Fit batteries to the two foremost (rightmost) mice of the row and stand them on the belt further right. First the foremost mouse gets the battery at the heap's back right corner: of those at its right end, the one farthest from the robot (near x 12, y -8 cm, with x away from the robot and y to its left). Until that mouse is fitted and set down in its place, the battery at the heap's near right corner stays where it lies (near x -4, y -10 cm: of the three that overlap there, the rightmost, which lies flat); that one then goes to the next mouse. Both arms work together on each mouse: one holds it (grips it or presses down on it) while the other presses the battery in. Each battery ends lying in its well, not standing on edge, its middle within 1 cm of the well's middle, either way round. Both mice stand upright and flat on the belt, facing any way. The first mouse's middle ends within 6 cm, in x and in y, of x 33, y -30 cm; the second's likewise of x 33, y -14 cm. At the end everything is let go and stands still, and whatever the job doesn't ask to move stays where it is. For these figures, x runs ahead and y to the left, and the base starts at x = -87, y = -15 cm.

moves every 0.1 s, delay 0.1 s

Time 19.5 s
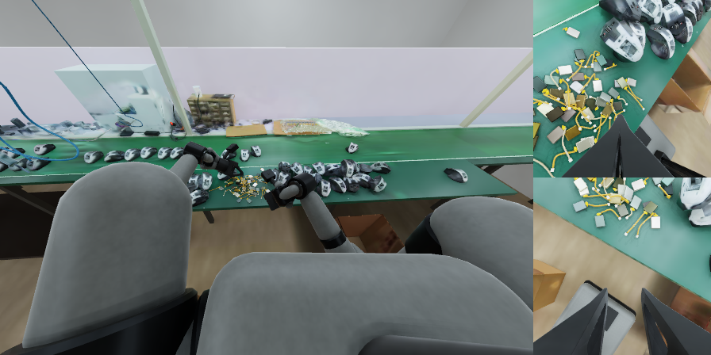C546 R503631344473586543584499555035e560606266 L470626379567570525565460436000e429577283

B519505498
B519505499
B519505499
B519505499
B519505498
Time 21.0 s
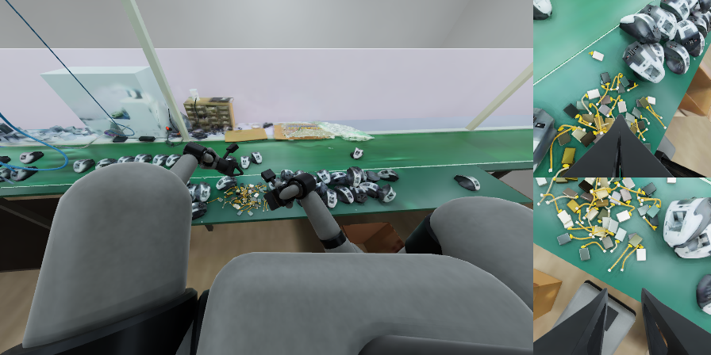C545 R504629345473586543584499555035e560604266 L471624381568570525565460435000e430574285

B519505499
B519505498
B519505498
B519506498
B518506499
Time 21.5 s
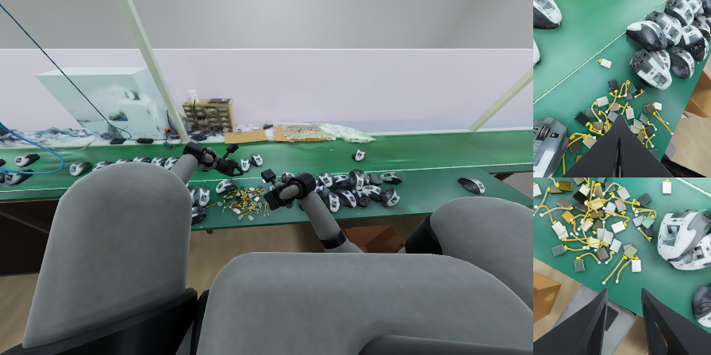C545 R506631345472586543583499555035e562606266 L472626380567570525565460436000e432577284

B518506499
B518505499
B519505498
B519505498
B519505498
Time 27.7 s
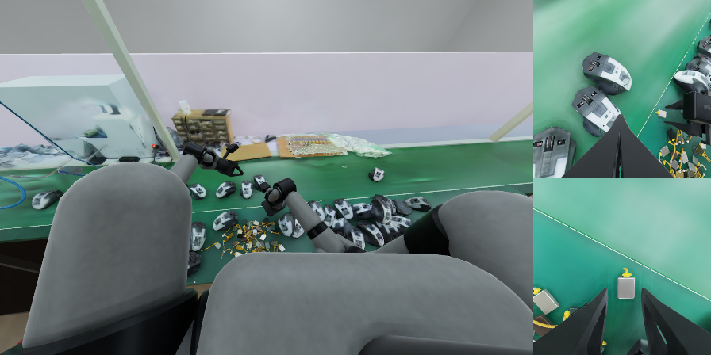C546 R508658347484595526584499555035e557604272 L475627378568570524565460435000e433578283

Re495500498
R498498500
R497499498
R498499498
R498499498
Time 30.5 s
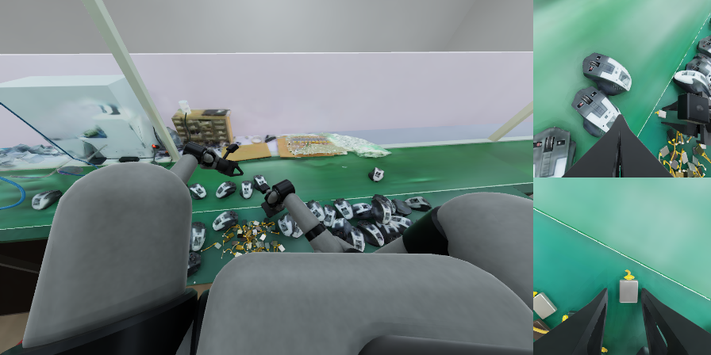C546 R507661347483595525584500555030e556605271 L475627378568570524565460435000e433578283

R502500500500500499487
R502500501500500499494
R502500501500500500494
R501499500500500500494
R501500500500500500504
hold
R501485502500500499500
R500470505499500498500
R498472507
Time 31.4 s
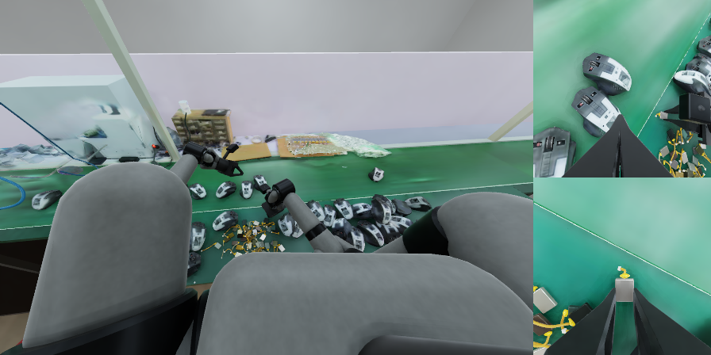C546 R508659345485596522584501555018e556604272 L475627378568570524565460435000e434578283

R497473519502502500500 L501501501
R494472524502504502500 L503503502
R489475533504504505500 L509510508
R486480538506505508500 L515516514
R487489531505505508500 L517514514
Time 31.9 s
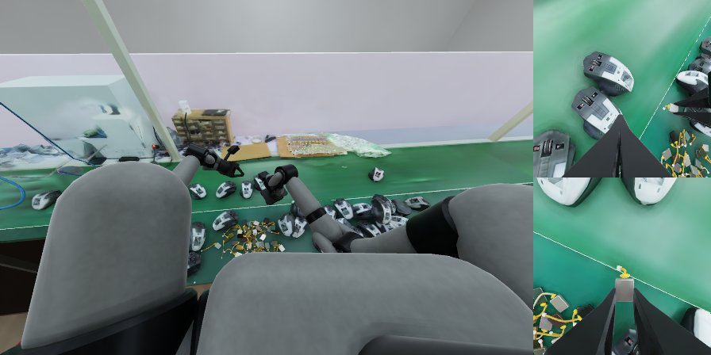C546 R507647355483595526586501551018e555599280 L476631380567570524565459436000e436579284

R486492531505504506500e483493509 L517511516
R485494532505504505500e480491510 L515511516
R484492531505504505500 L516511514
R489493519504502503500 L512505509
R492494517504501502500 L508503509
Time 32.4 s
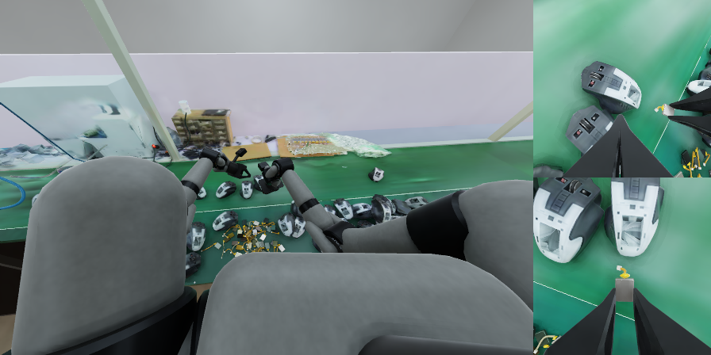C546 R503646369479592534589504545018e550595286 L483638386568569524565459436000e444579291

R492496517503502502500 L506504509
R492496518503502502500e485494504 L508505508
R491494516503501502500e485495502 L509503507
R488495511503501503500 L507501506
R491498507 L505500505
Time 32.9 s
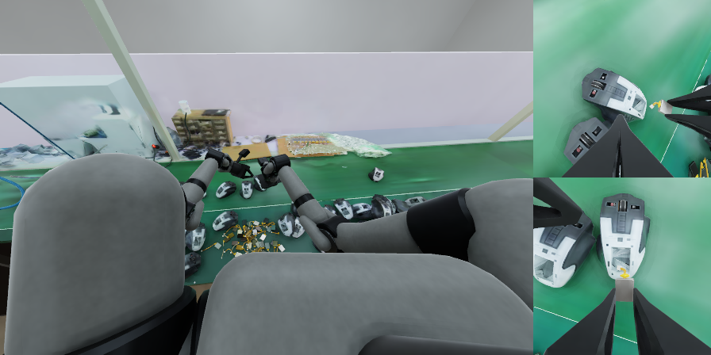C546 R501645377479590539591503542018e546593288 L486641389567570525565459436000e449578294

R494498508502501502500 L504501505
R495498509 L505501505
R493495511502501501500 L506501504
R494494509 L505499504
R494493506 L502497503
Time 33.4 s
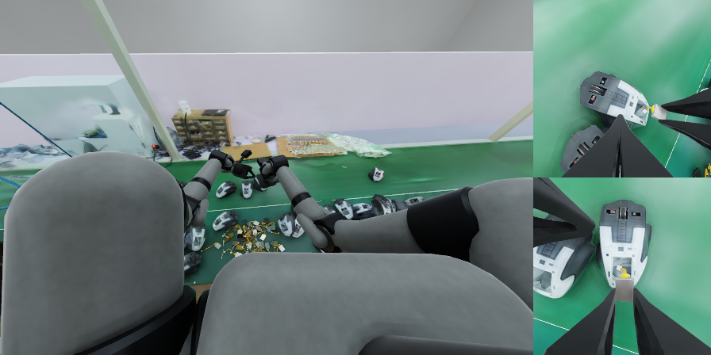C546 R500647379479589540591503541018e544591289 L488644390567570524565460436000e451578296

R496495504 L500496502
R497496503 L500496502
R497496503 L500497502
R497495503 L500498501
R497496502 L500497502
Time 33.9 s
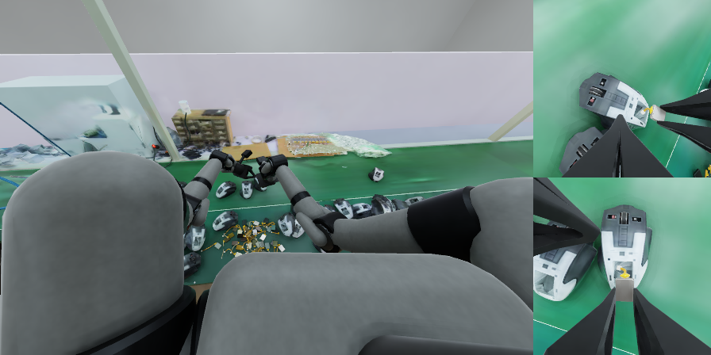C546 R499646380479589541591503541018e543591290 L488643390567570524565460436000e452578296

R498497501 L500498501
R499498501 L500498501
hold
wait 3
R500504501501501501500 L504503503
R500507502 L508507505
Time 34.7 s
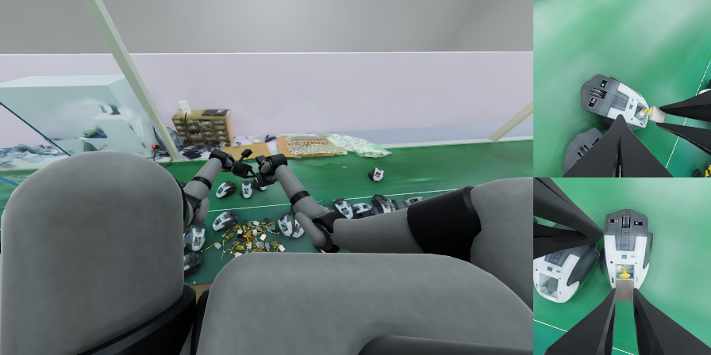C546 R499645381478588542591503541018e543591290 L488643391567570525565460435000e452577297

R500508500 L509506504499501499500
R499510498 L508504502
R498508500499501501500 L504504503
R498508500 L504505502
R499505500e492501497 L504504500
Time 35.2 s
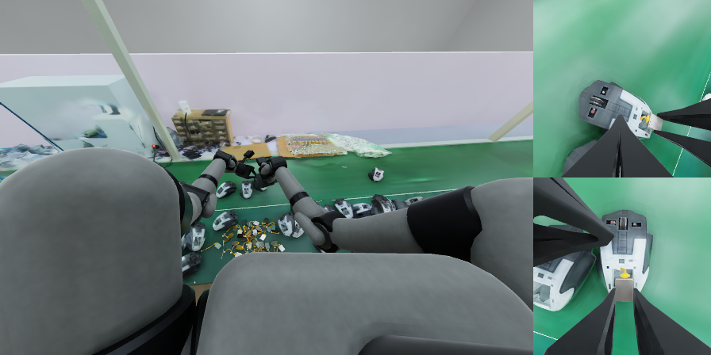C546 R499649382478588543592504539018e542590290 L490646393568570524564459435000e457575300

R498503500e492500498 L503503499
R495502499 L501505498
R495503499 L500507497
R498503499 L500506497
L500504498
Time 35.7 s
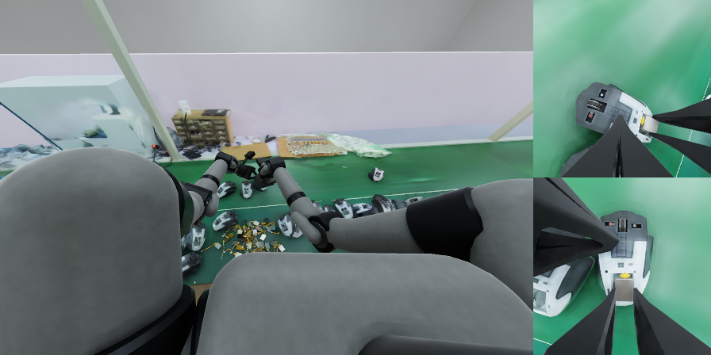C546 R498650383478588543592504539018e540590290 L492647393568569524564460435000e458575300

L500504498
L499504498
L499504498
L499504497
L499503498
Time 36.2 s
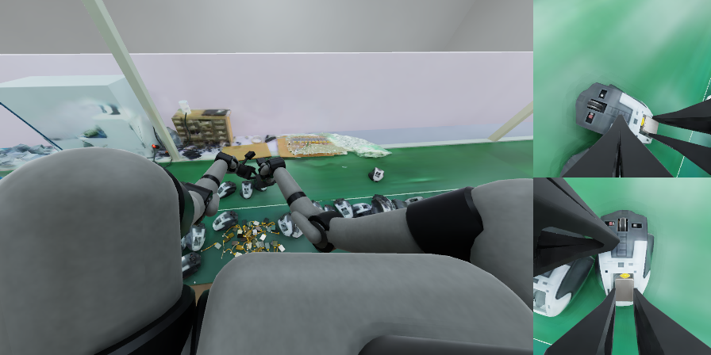C546 R498650383478588542592504539018e540590290 L492647393568569524564460435000e459575300

L499503498
L499503498
R499500500500501500514 L499503497
R499500500500501500507 L499503498
L500502498
L499502498
R502501500 L499502498
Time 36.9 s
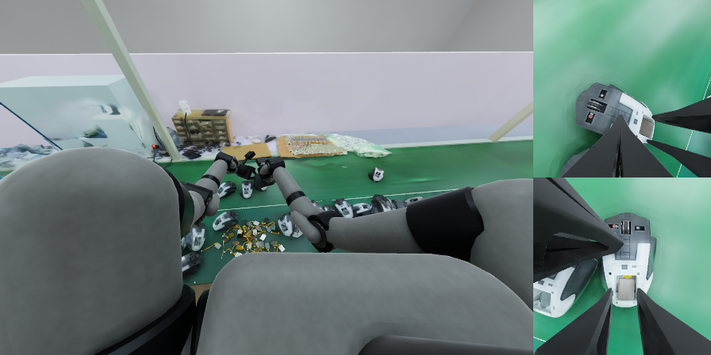C546 R497650383477588542592505539025e539589290 L492647393568569524564459435000e459575300

hold
hold
hold
hold
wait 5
R499500502500500500476
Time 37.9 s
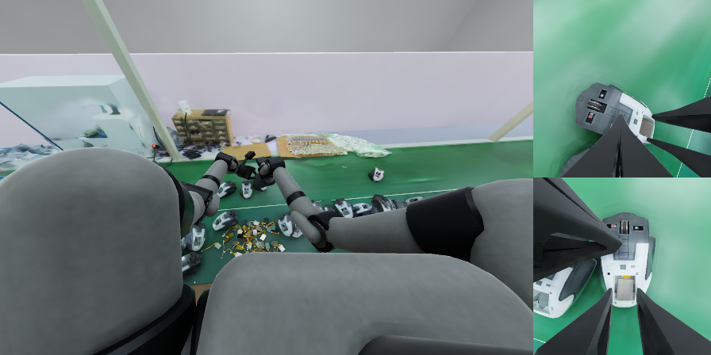C546 R498650383478588543592505539025e539589290 L492647393568569524564460435000e459575300

R498499504500500500476
R497499505500500500489
R495496508
R496499505
R498503502
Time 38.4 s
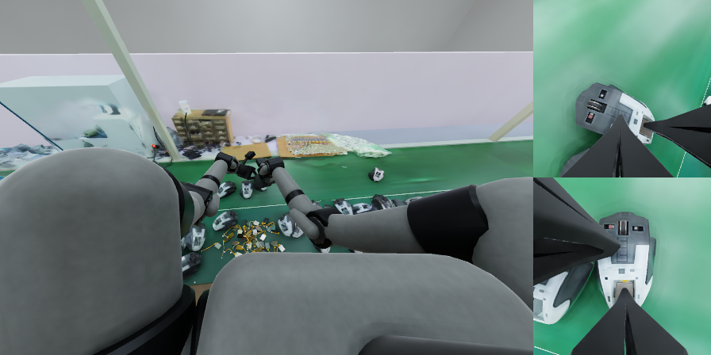C546 R497652384478588542592505538000e538588292 L492647393568569524564460435000e459575300

R498502500
R500503498
R501504496
R500504495
R501506494
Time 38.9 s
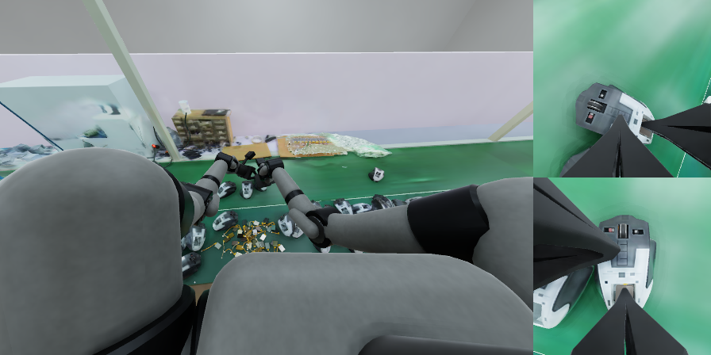C546 R497652385478587543593505538000e538588292 L492647393568569524564460435000e459575300

R501504496
R501504496
R501504496
R501504496
R501504496
R501504497
R501504497
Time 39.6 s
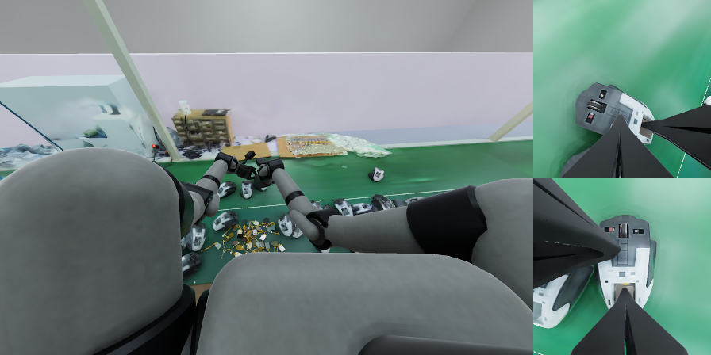C546 R497652384478587544592505538000e538588291 L492647393568569524564460435000e458576300

R502503497
R501500499 L498494499
R500498501 L495487498
R499495502 L490485497
R499493503 L488481501
R504493505500498500500 L489481503
R509493508500496500500 L491484502
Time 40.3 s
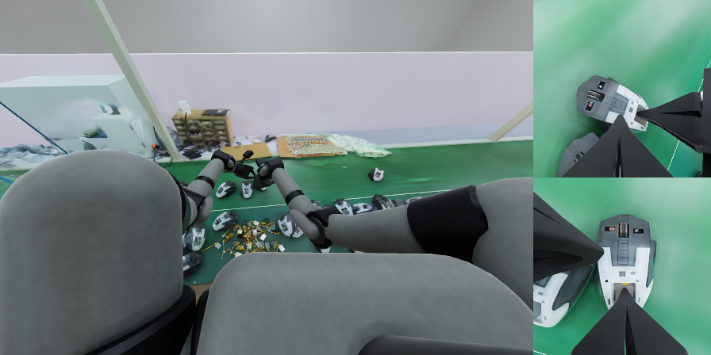C546 R497652384478587543592504539000e539588292 L489644391568570523564459435000e454577297

R514494510500491500500 L491487500
R518494512501487499500 L491488499
R518493512502485498500 L491488499
R516491512502486498500 L492488500
R510491510502491499500 L495490501
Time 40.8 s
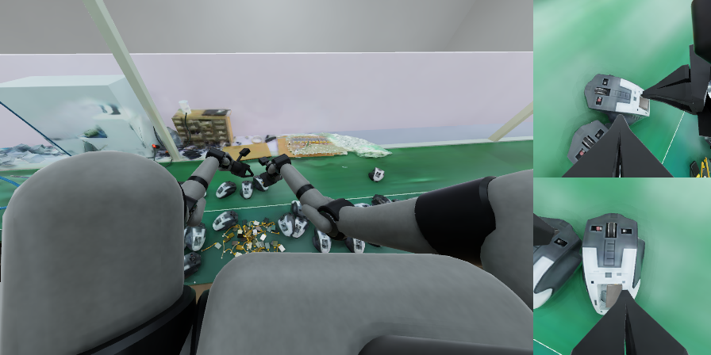C546 R502652386469588536583506555000e547585296 L485641390568570524564460435000e450577295

R505488507502495499500 L498492502
R499485504502496500500 L500493502
R496484503502495501500 L500493503
R497483503501495501500 L500493503
R496483502501495501500 L500493503
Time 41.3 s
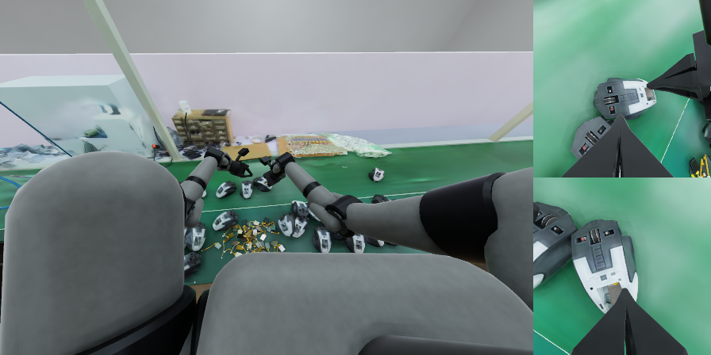C546 R505651386468589533578505563000e552583297 L484640389567570524565460435000e449577295

R495481504502496501500 L500495502
R495484505502497501500 L500496502
R496487505 L500496502
R495489505 L500497501
R494489504
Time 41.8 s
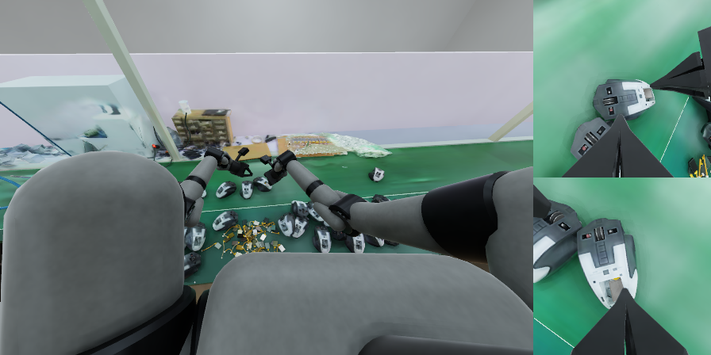C546 R506649386467589532575505566000e555583297 L484640390568570523564459435000e449577295

R494489504
R494489504
R495491504
R496494502
R498497501
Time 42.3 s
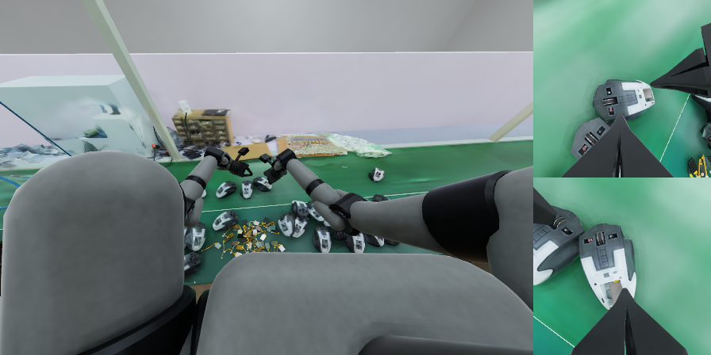C546 R505647387466588533575504566000e555582298 L484639390568570523564459435000e448577295

R498498500
R499498500
hold
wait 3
R497499499502495500540 L494500493500497506500
R494499498504489500540 L487500486501492511500
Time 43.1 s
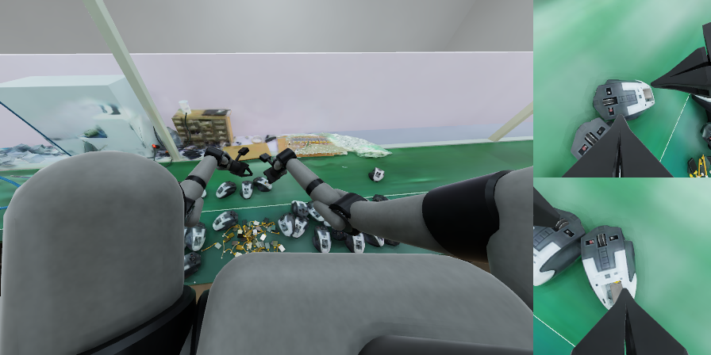C546 R504646386465588533574504567004e555582298 L484639389567570524565460436000e448577294

R494501500506486500540 L483502482501490514500
R500504503506486499540 L480511475499489514500
R498511505505491500540 L480509477499489514500
R496516507503495501535 L481505480500489514500
R493519506502497502519 L485503483500490512500
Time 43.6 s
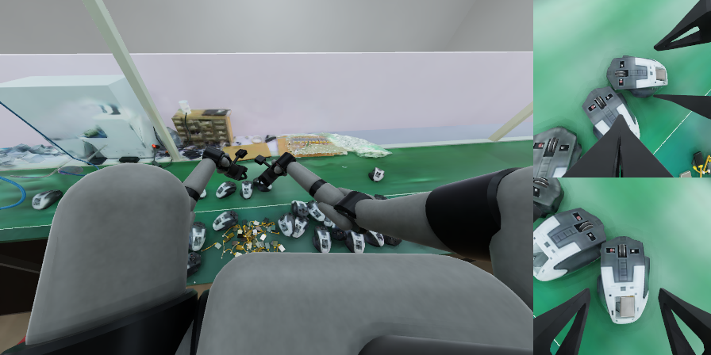C546 R500648387458585532559499581077e557581298 L477637381544583535582478447000e442584284

R488514505502498503507 L488504484500492510500
R488510505502498503500 L490504487500494508500
R492508504 L493504491500495506500
R496504502 L492503493500495505500
R498498502 L493502494500496505500
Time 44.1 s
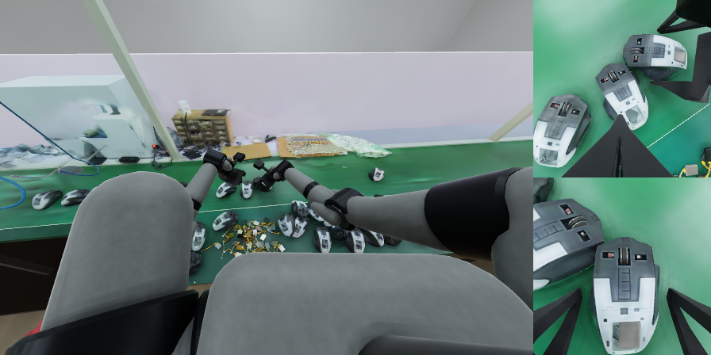C546 R497656388455583532557500582089e552579299 L472638375528588539590491457000e442590279

R498496502 L494502494500496505500
R499498502 L493502494501496505500
R500498502 L493502494501496505500
R499497502 L493502493500495505500e500503496
R499498501 L495502496500497503500e499500498
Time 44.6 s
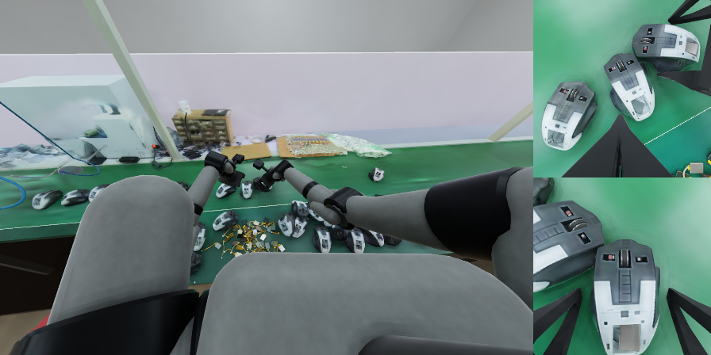C546 R496656388454583532556499583089e551579300 L469638373519589541593498462000e443592276

L499501498
L497502499
L498501500
L498502500
L498502500
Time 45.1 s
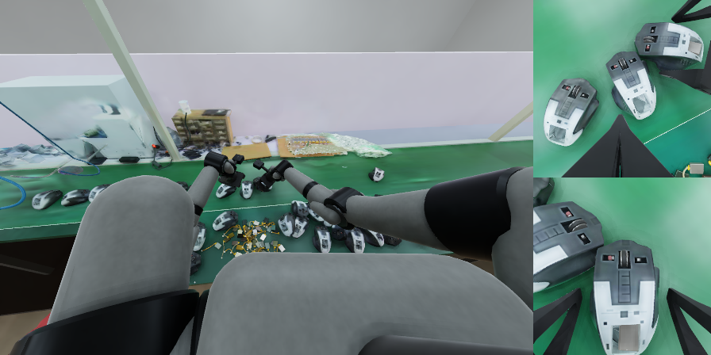C546 R496656388454583532556499583089e551579300 L469638372517589542593499463000e443593276

hold
hold
hold
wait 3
R500499500500500500467
R501499500500500500467
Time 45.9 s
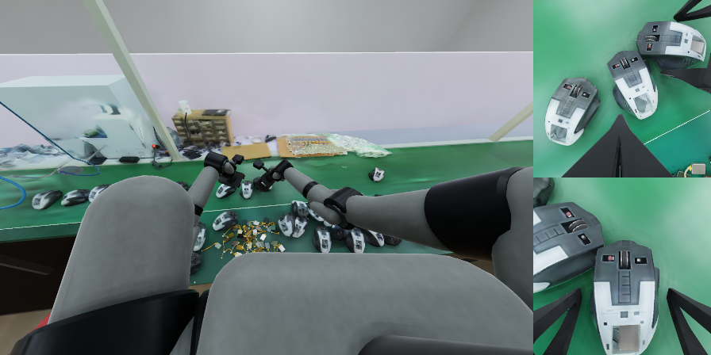C546 R496656388454583532556499583083e551579300 L468638372517589542593499464000e443593276

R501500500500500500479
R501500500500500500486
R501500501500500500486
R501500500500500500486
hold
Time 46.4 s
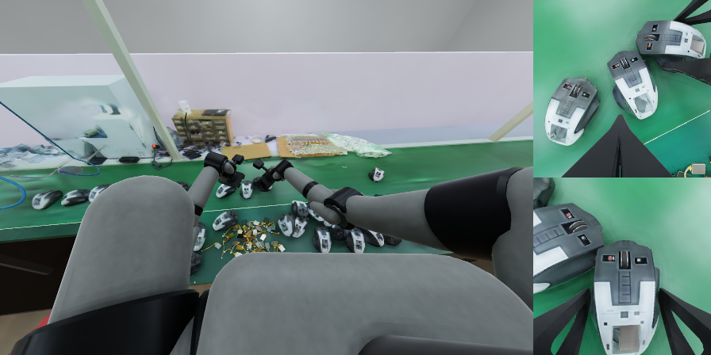C546 R496655389454583532556499583070e551579300 L468638372517589542593499464000e443593276

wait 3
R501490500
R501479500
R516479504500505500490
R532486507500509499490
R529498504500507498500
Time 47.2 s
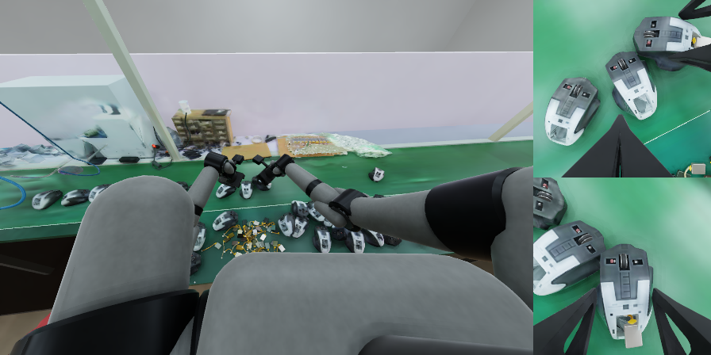C546 R497647389453582534558500581055e555580299 L468638372517589542593499464000e443593276

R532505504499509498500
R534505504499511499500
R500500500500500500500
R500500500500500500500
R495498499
